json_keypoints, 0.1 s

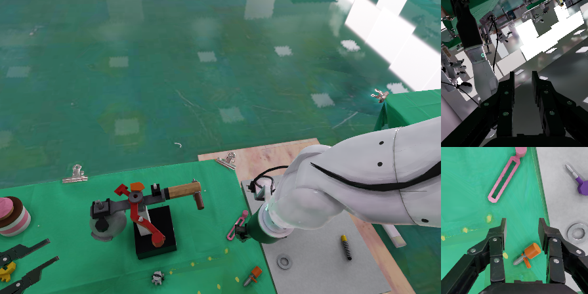R 471 -237 80, 24 -3 -97, -23 -97 -3, 40. L 391 131 373, 50 -86 -9, 79 41 45, 22. Camera 220 -48 763, 63 -19 -75, -20 -98 7
{"right": {"points": [442.1, -233.5, 196.2, 477.8, -207.5, 80.6, 464.0, -266.2, 78.8]}, "left": {"points": [331.5, 234.0, 384.6, 407.8, 139.1, 382.7, 374.9, 122.1, 363.9]}}

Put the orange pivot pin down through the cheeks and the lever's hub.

{"right": {"points": [439.8, -236.9, 196.7, 475.0, -211.4, 80.8, 457.9, -269.4, 78.6]}, "left": {"points": [331.5, 233.9, 384.8, 408.2, 139.3, 382.9, 374.7, 122.0, 363.8]}}
